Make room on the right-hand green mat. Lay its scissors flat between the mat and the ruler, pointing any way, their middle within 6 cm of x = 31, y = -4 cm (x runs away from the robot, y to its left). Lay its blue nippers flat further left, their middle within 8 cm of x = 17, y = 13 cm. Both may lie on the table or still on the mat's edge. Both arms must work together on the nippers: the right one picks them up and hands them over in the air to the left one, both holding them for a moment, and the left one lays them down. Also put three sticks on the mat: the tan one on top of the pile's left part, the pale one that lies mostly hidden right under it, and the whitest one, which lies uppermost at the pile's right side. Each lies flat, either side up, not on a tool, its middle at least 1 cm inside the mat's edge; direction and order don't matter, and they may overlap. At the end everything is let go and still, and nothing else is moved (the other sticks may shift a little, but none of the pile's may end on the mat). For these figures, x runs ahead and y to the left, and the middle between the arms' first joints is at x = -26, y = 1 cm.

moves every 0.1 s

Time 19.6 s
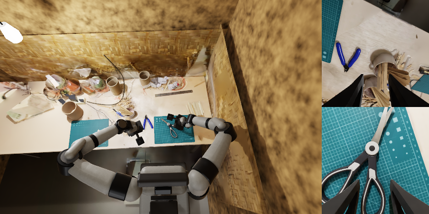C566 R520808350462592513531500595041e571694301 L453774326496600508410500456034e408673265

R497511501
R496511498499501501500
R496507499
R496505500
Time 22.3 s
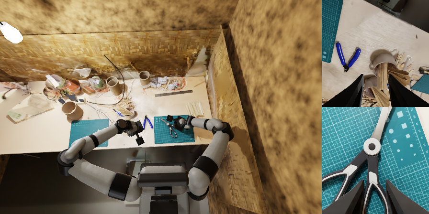C566 R518813349461591513532501595030e570698302 L453774326496600508410500456034e408673265

R499471511
R504467527
R503478544
R498490553
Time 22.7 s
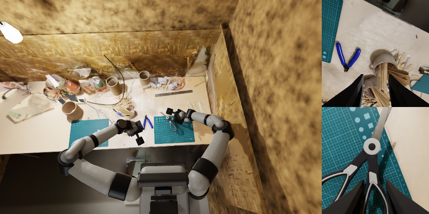C566 R519803362462591515534499594030e567694303 L453774326496600508410500456034e408673265

R494499555500498499490
R492505547498497499490
R491505546
R492504547
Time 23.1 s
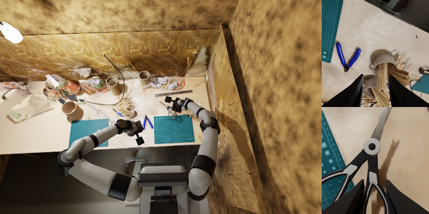C566 R517803385463592515533498594029e555703309 L453774326496600508410500456034e408673265

R492513530
R491522512
R492524498498498501490
R494518497
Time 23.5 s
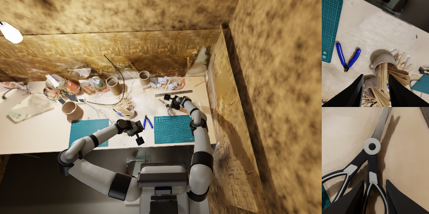C566 R516812390462592514533499595029e544712312 L453774326496600508410500456034e408673265

R498510498
R499503501
hold
R498498500
